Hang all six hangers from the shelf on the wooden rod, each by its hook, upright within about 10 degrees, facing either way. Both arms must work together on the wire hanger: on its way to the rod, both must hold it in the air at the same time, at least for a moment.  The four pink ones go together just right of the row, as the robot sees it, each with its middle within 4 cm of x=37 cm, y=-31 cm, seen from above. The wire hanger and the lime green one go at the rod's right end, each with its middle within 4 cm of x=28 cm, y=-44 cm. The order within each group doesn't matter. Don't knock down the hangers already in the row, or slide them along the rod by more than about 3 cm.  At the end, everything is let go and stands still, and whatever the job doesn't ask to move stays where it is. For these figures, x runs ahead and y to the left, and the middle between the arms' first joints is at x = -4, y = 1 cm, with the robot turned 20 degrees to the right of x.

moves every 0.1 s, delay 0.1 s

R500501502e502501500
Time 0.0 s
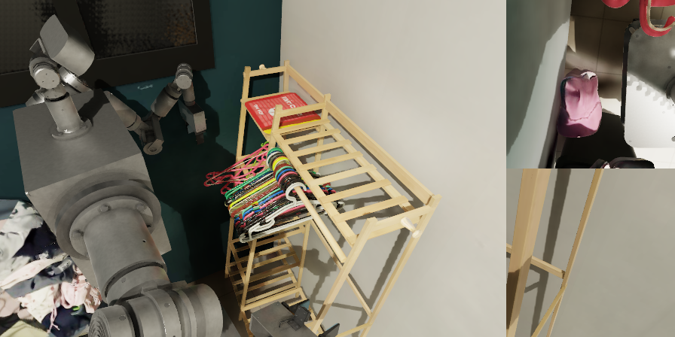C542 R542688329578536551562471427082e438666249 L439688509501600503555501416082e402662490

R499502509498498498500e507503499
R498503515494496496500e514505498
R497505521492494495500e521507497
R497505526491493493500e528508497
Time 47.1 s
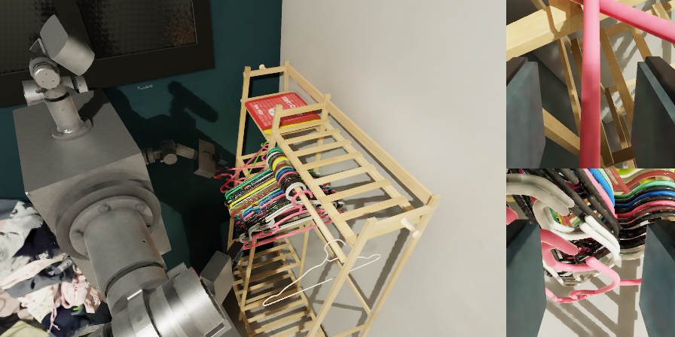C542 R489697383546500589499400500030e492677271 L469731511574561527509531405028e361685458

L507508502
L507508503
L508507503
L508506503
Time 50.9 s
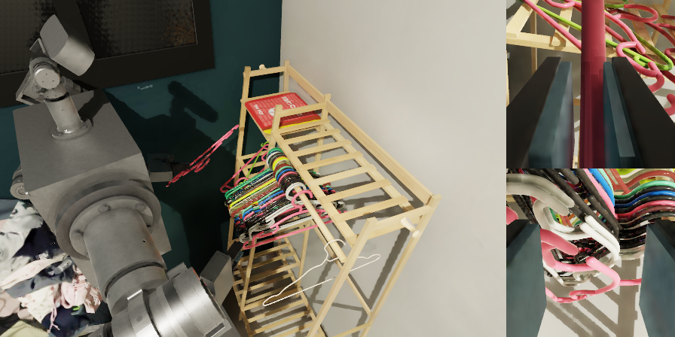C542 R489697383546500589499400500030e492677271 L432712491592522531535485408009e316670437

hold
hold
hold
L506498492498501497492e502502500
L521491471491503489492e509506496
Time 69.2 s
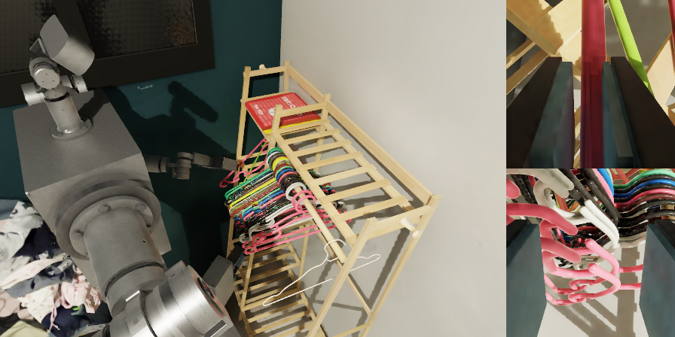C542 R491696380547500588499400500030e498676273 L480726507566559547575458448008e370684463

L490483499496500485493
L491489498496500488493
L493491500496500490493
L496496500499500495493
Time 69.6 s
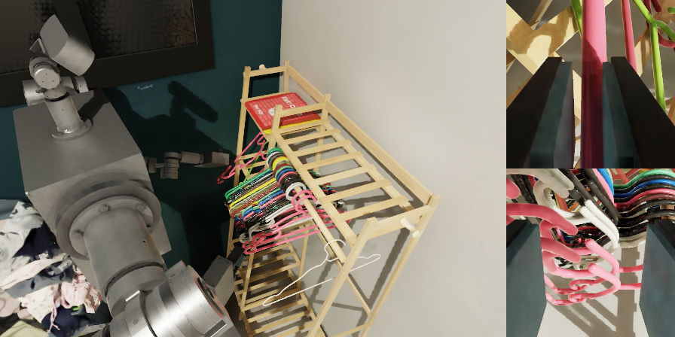C542 R491696380547500588499400500030e498676273 L477719506576548544564441451008e361685460

L498500500
hold
hold
hold
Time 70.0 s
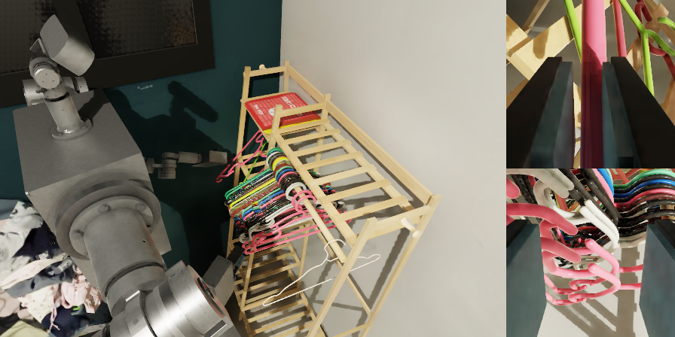C542 R491696380547500588499400500030e498676273 L477719507577546544564441451008e358685459

L498501497499500499493e498500498
L494503489497502498493e490500493
L488506479494504496493e481500487
L481506471492505493493e472498481
L474504466490505491493e465496477
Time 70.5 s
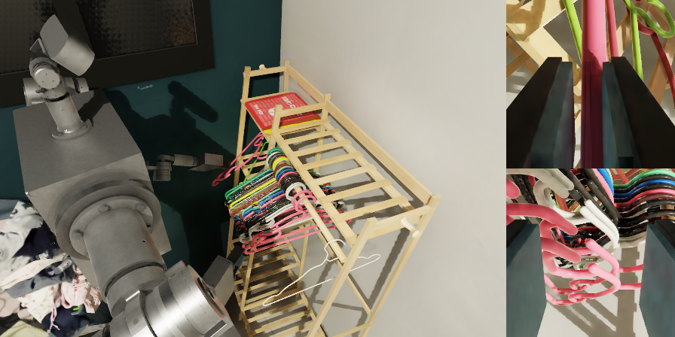C542 R491696380547500588499400500030e498676273 L473720500581545538558434452008e353685455

L468500463489505490493e459492473
L463493463490505489493e456488471
L459486465490504488493e455483470
L457481469491503488493e456479471
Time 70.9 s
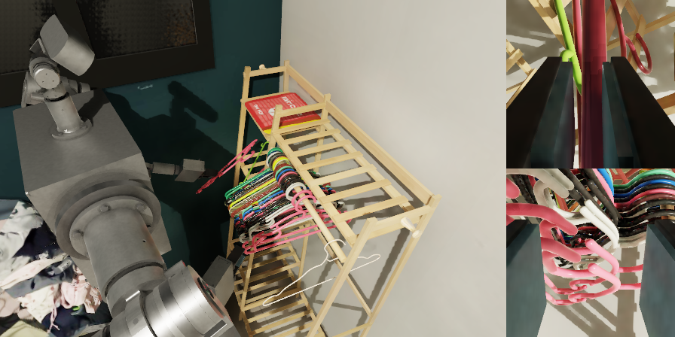C542 R491696380547500588499400500030e498676273 L458717482592533523540417461008e333680442

L456474473492502487493e458476472
L458472477494501488493e463474474
L462473482496501490493e468475478
L468474487496500491493e475477482
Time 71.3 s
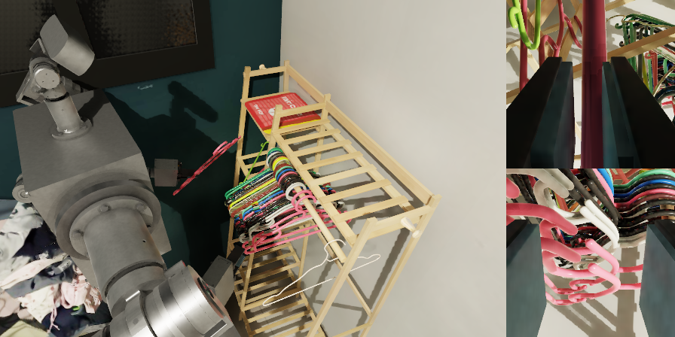C542 R491696380547500588499400500030e498676273 L442706473597518518523408467008e319671433

L476480491497500494493e481482487
L486488495499500497493e489489493
L494495498e496496497
hold
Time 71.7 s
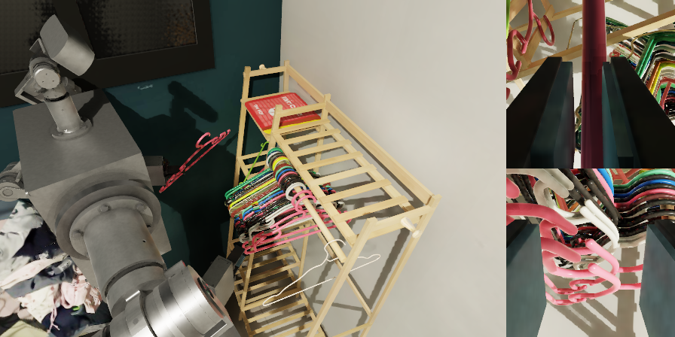C542 R491696380547500588499400500030e498676273 L434698469598511517516406470008e312665428

hold
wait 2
L512491489502502495493e507506498
L540465462506508484493e526518492
L565431433511513471493e547528486
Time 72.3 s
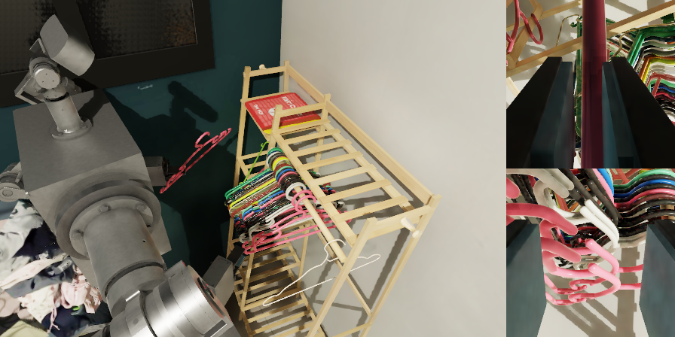C542 R491696380547500588499400500030e498676273 L438694464599504514509406467008e315667427

L566407419514514463493e559530484
L548405424513512464493e558523487
L526431449509507475493e541514492
L509472481504503490493e517505497
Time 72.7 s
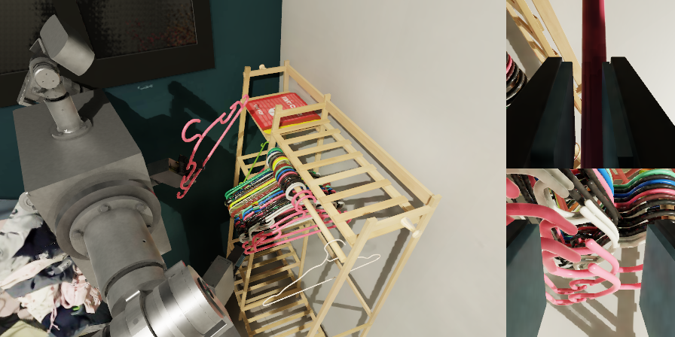C542 R491696380547500588499400500030e498676273 L461658433589456493458422453008e335677421

L502495497
hold
hold
hold
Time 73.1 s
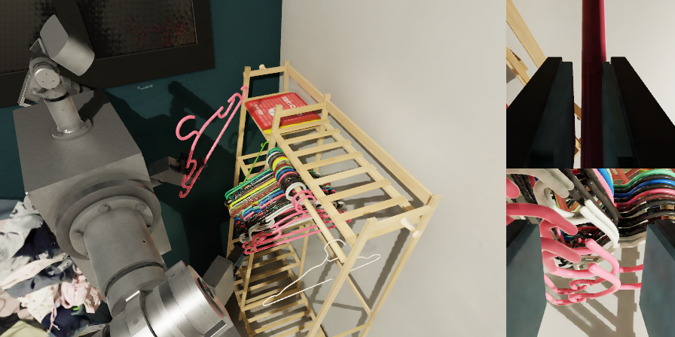C542 R491696380547500588499400500030e499676275 L462654431587452490453426452008e339678420

R495495509502498496500e502501509
R481481529509491488500e507503533
R462463549518483478500e513501559
R447452555524477471500e515495576
R439453548524474469500e514487579
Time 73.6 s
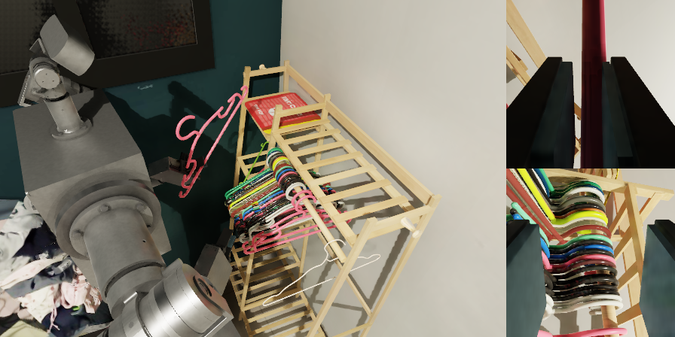C542 R479686394527473592477405479030e502676289 L462654431587452490453426452008e339678420

R444464533520476472500e511482567
R465480518513484482500e505486541
R486493507505494493500e501494517
R497499501
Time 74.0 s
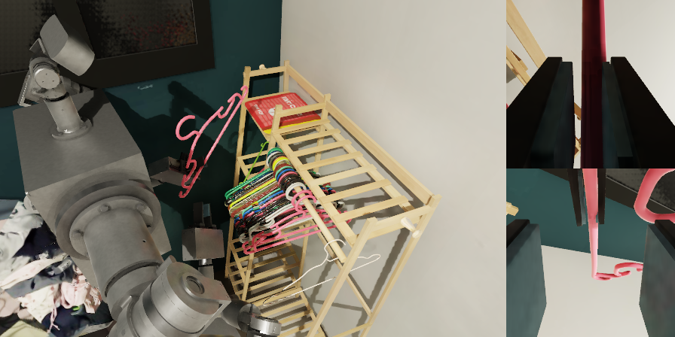C542 R460673406488448585459425448030e506670313 L462654431587452490453426452008e339678420

hold
hold
hold
R495490521501499500500e495497516
R485471559503498501500e483490542
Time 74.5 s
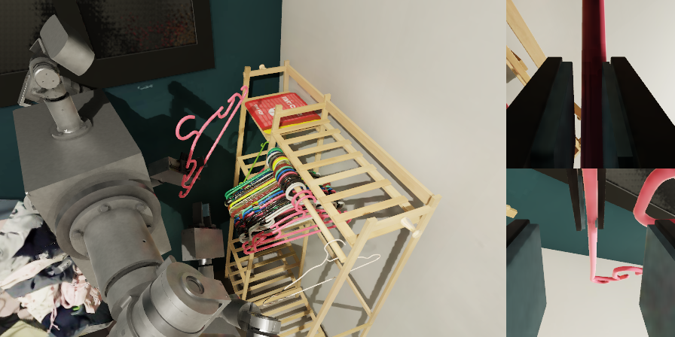C542 R459673407487448585459425448030e505670316 L462654431587452490453426452008e339678420

R482463564504498502500e479488546
R490479529e490493522
R497495506
hold
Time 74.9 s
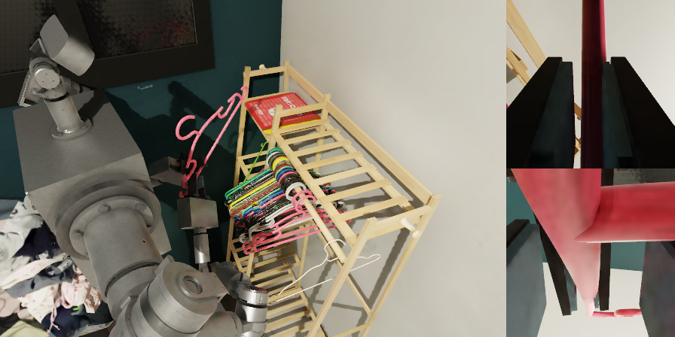C542 R454662425487445582462426445030e500667328 L462654431587452490453426452008e339678420

hold
hold
R500500500500500500470
R500500500500500500470
R500500500500500500485
